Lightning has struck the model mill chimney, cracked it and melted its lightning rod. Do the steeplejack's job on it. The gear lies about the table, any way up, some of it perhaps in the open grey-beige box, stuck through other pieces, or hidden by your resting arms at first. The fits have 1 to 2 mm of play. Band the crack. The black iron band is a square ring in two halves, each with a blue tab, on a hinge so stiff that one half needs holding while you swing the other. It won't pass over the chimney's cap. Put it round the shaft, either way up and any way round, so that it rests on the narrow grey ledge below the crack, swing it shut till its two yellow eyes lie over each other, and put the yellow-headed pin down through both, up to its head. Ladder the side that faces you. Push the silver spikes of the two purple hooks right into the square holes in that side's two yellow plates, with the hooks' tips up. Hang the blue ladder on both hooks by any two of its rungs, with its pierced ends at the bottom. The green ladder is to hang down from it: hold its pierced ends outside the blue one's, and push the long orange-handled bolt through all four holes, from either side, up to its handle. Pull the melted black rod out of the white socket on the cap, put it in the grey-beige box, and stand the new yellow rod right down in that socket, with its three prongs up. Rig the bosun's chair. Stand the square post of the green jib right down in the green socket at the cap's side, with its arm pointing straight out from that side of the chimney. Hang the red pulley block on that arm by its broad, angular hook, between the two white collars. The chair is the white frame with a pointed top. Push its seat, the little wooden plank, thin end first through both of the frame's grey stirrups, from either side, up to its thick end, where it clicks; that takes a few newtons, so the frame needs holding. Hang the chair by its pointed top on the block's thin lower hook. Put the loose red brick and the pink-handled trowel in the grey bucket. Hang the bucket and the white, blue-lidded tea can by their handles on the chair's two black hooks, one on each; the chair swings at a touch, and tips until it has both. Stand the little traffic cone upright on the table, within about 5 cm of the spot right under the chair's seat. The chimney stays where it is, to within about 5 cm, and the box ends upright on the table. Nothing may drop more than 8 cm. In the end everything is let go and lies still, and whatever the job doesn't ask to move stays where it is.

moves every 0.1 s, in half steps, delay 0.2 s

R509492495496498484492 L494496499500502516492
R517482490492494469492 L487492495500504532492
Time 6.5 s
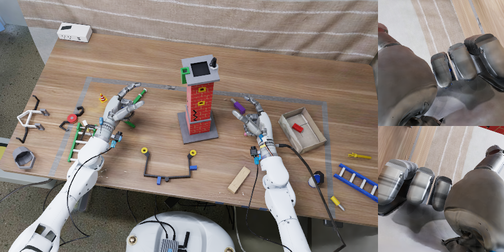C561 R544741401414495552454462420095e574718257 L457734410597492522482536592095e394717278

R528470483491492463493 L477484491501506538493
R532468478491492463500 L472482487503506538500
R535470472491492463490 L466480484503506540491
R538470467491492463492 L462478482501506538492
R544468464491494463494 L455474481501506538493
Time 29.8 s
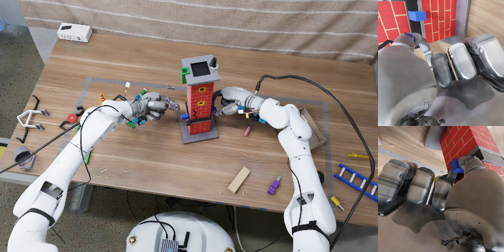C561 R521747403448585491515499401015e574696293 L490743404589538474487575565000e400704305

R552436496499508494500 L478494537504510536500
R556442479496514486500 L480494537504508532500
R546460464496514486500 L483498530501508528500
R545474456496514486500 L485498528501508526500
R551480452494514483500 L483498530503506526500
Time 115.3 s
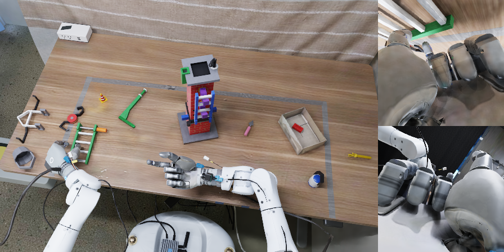C561 R474725345427432495568427510049e562723261 L387772380507583555401500513025e401725251

L503512508e516506502
L505512505
L500506504
L502502504502500500473
L502500502502500500473
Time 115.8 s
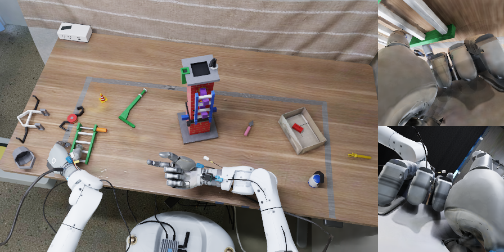C561 R474725345427432495568427510049e562723261 L387775381507583555401499513025e403726252

hold
hold
hold
hold
hold
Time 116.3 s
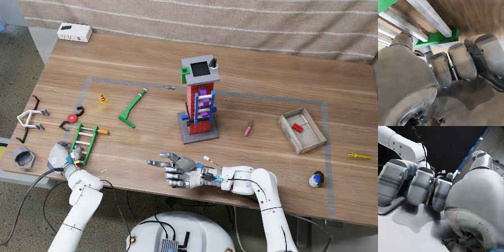C561 R474725345427432495568427510049e562723261 L387775381507582556401499513006e401725251

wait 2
L502476500500502498497
L502450500500504496497
L506450499501516488497
L512466499500526480497
L513476490499530478497
L517472490500530480497
L525472487500530480497
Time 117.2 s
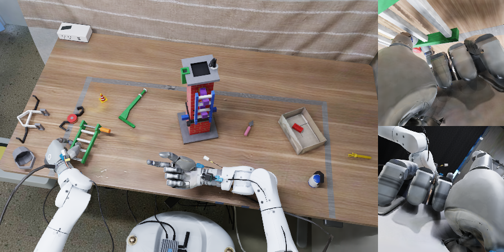C561 R474725345427432495568427510049e562723261 L392767381528581552406514530006e392721247

L533470486499530478497
L539468485499528478497
L541464485500528480497
L548462484500530480497
L550462484499530478497
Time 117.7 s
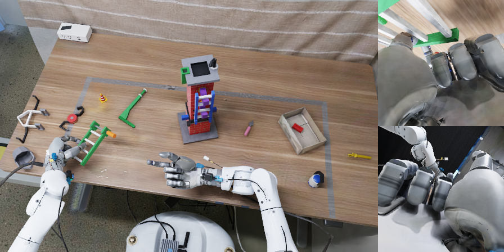C561 R474725345427432495568427510049e562723261 L403760377557572539422533553006e381713240

L527476491501516488497
L527476491501514490497
L549470486500524484497
L541472491500520486497
L533476492501516488497
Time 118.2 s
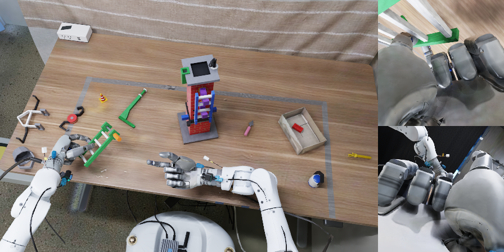C561 R474725345427432495568427510049e562723261 L416753373575561525441544568006e376708238

L551470486498522484497
L543472489500520486497
L541472493500518486497
L551470488500522484497
L547470490500520486497
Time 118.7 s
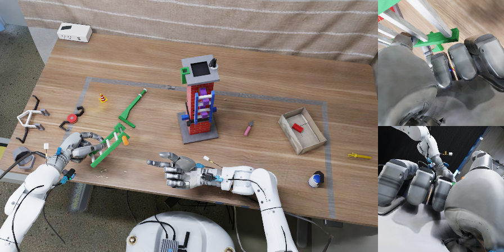C561 R474725345427432495568427510049e562723261 L426747371584552513458551575006e375707239

L547472490500518486497
L557468487500522484497
L551470490500520486497
L549472490500520486497
L557468487500522482497
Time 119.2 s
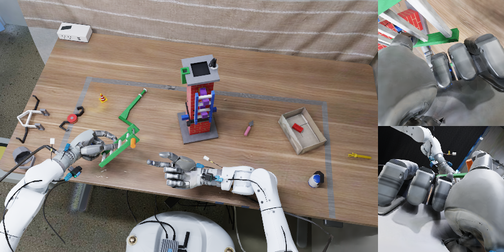C561 R474725345427432495568427510049e562723261 L440739367592538495481556581006e374707243

L551472490498520484497
L549472490500520486497
L557468487500524484497
L549472490500520486497
L545474493500520486497
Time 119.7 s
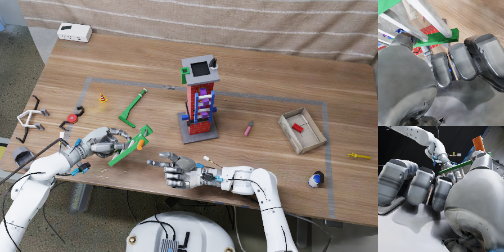C561 R474725345427432495568427510049e562723261 L452733363594526479503558582006e375709249

L547474490500520484497
L543476493500518486497
L528484497499512490497e503502524
L522486497499510492497
L522488495499510494497
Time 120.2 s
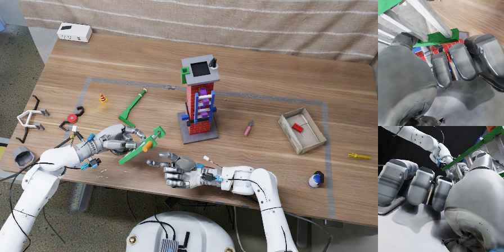C561 R474725345427432495568427510049e562723261 L464727361592513463524556579006e378711257

L521488493501510492497
L518488496501508494497
L516492496499506494497
L514490498499506494497
L514492496500508496497
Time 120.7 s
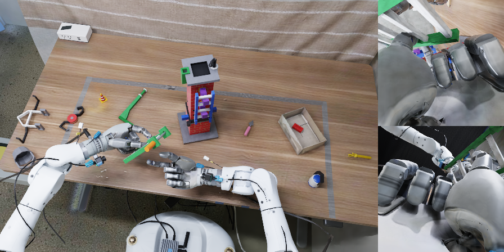C561 R474725345427432495568427510049e562723261 L468725360590509457532555577006e379712261

L514490498502508496497
L510490499502504496497
L504496500
hold
hold
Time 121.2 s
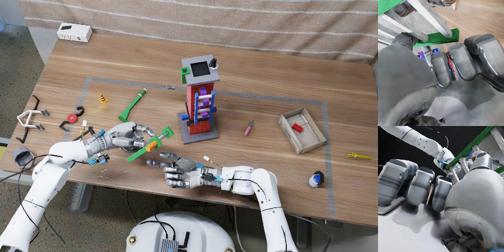C561 R474725345427432495568427510049e562723261 L471723359588505453537554576006e381713264

hold
R489492509500502498500
R480484519500504498500
R478476521500504500500
R482478518e514492512
R486482514e528486515
R489500509
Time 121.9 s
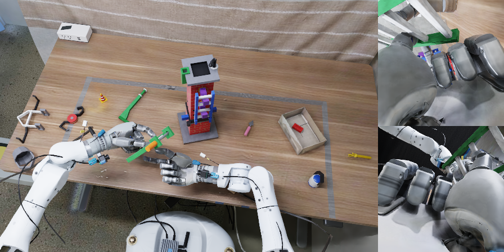C561 R470721349427431498568428509049e560723263 L471723359588505453538554576006e381713264

R489498505500500498500
R489492509
R489490507e522486512
R491490507e530484515
R492502503
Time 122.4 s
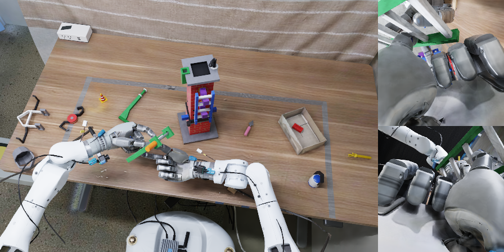C561 R468720351427432498568427508049e562721265 L471723359588505452538554576006e381713264

R494500499502498498460
R498498500502500500460
R500500500500500500461
R500500500500500500461
R500500500500500500461
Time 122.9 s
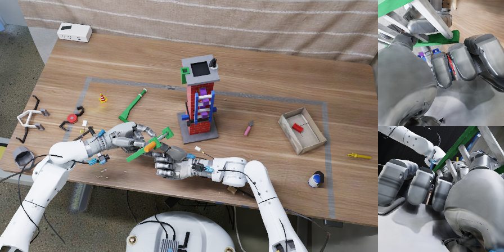C561 R467719352426433498567426508043e565719267 L471723359588505452538553576006e381713264

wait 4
L500500500500500500517
L500500500500500500517
L500500500500500500509
hold
hold
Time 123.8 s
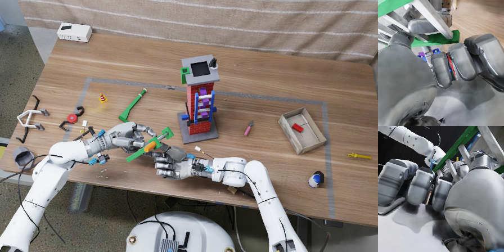C561 R467719352426433498567426508043e565719267 L471723359588505452538554576016e381713264

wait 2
L473498513
L447496529
L474506537504486498500
L516516534507476493500
R516524502499506490490e529490490 L541524507507476491505
R533550506498512480490e542488479 L546522496505476491505
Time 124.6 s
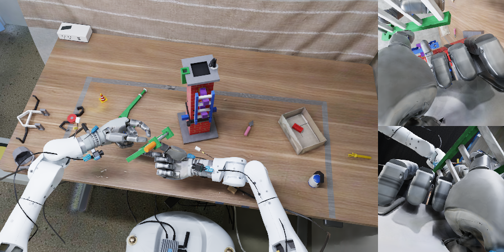C561 R467719352426433498567426508043e567719266 L467724365592505460532551580017e383714263

R541568503497512474490 L547520490505476489500
R544560501495512476490 L539518489507478491500
R553548504495512478490 L533518488505478491500
R557546507498512480490 L527516491505478491500
R539532505498508486490 L521512489503486494500
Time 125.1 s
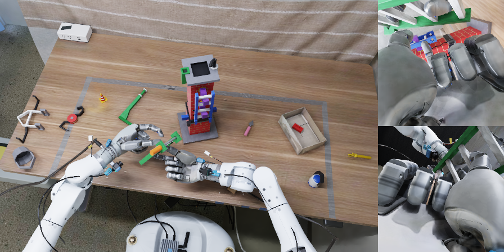C561 R477733354415448508552415504043e573717262 L477728366598500481517543589020e392721252

R541530507498508486490 L515510490503486494506
R552530510498510482490 L513508494505480493506
R564538514497514478490 L519514488505478491500
R545526509498510486490 L515510488503484494500
R544522511496508486490 L511512491503484494500
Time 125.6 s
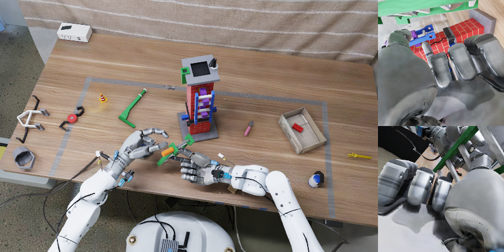C561 R488741356409461516539408502043e578715258 L480730364600495496506539592025e399724244

R553526518496510482490 L509508495505480493500
R565528524497512478490 L513512490505478491500
R544516517498510486490 L509510493503486494500
R541514523498510484490 L511510495501484494505
R546518531498510480490e515484508 L510506499505478493505
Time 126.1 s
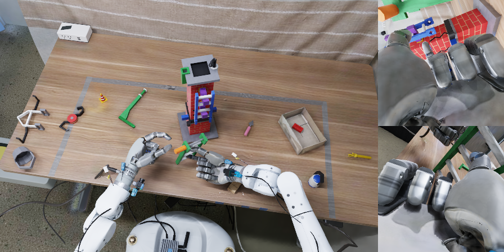C561 R502748361406477526524403501043e583712256 L483732363598488513492534594025e410726237

R553514536500510480490 L517508492505480491500
R538508528500508486490 L511508495503486494500
R525508523499506488490 L514506498503486494500
R519506526499506490490 L512504503503484496500
R519502526499506492490 L516504502503486496500
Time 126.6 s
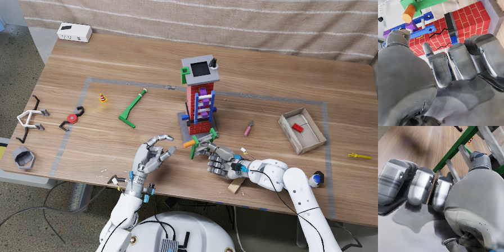C561 R511752367406492533509400502043e585709257 L485733363594482528478530593029e419727234

R513500521499504492490 L512502503503488496500
R510500517499504494490 L512502503502490496500
R506498513500504496490 L508502501502492496500
R503500508 L510500503503490496500
L513502505504490498500
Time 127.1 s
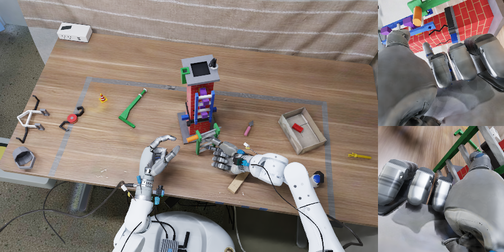C561 R515753372407499538503400503043e585709260 L488733363590478537469529591029e427728234

L517502506502490496500
Re500498502 L508502503502494498500e502502514
L508500501502496498500
L504500502
L506498499
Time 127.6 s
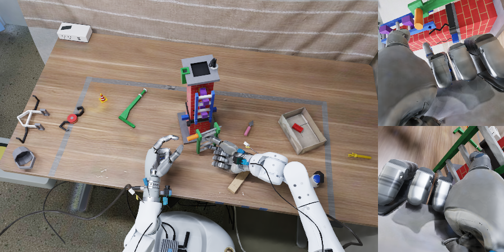C561 R515753373407499538502400503043e585709260 L490734364587475543464528589030e431728236

hold
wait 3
L517500508
Re500500500 L517500508e500502516
L526498511
L526502511
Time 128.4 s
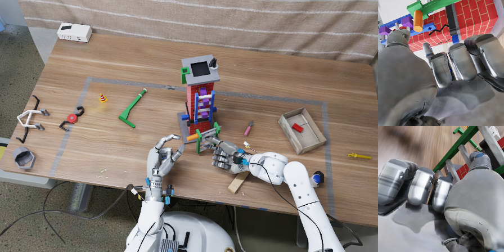C561 R515753373407499538502400503043e585709260 L493733365586475544463528589030e432728238

Re500500500 L517500508e498502514
L515500508
L517502508
L521502508
L517502508
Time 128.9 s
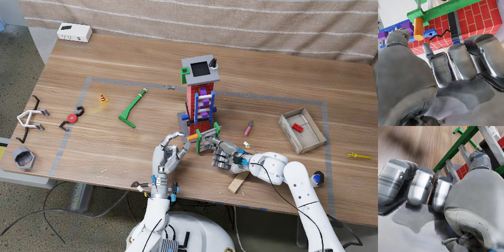C561 R515753373407499538502400503043e585709260 L498733367586475544463528589030e432729242

L511500507
L511500505
L513502507
L515502506
L509500505
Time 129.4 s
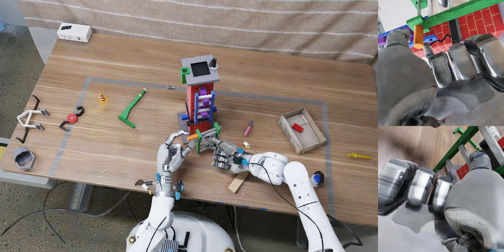C561 R515753373407499538502400503043e585709260 L501733368586475544463528589030e434729244

L504500502500502500469
L500500500500502500469
L500500500500502500491
L500500500500500500491
L502500500500500500491
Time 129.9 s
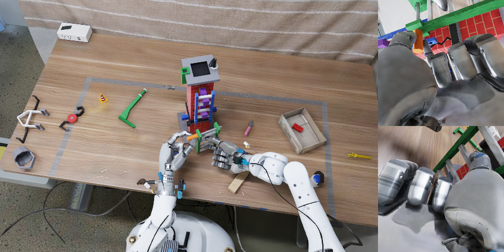C561 R515753373407499538503400503043e585709260 L502733369586475543464528589012e435729245

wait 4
L489500495
L476500489
L468500486
L466502486
L460502483
L451502482
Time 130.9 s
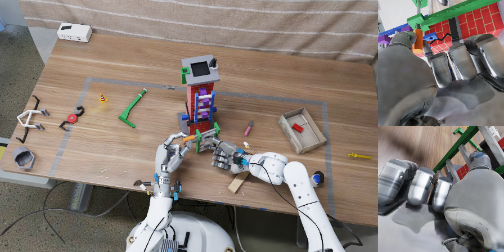C561 R515753373407498537503400503043e585709260 L498733367587475543464528589012e432729243

L449502480
L449502480
L449502480
L447502480
L446500484500502500491
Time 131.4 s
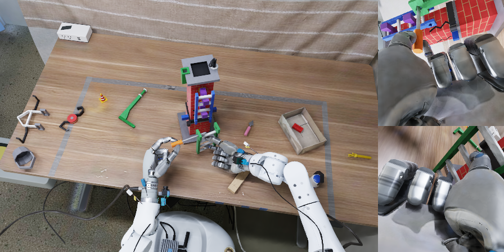C561 R515753373407499538503400503043e585709260 L488733363587475543464528589012e426728237

L446500490
L454500522500508502491
L466500550500516502491
L469496562500516502491
L474494555500514502491
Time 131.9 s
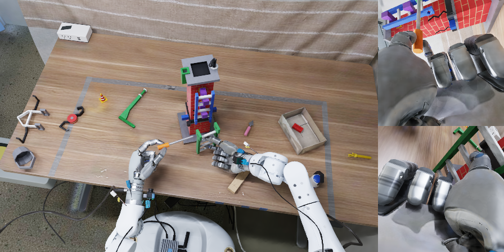C561 R515753373407499538503400503043e585709260 L477734362589474538469529591012e417727235

L479496545502512502491
L485498528502506502491
L487498524500504502491
L488500522500506500491
L487500524
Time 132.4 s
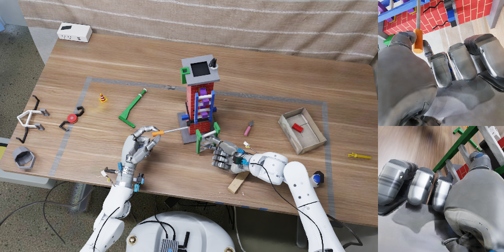C561 R515753373407499538503400503043e585709260 L473733373593475528479528594012e411728247

L488498520500504500491
L490496517
L488500518500504502491
L490500517
L488500518500502500491
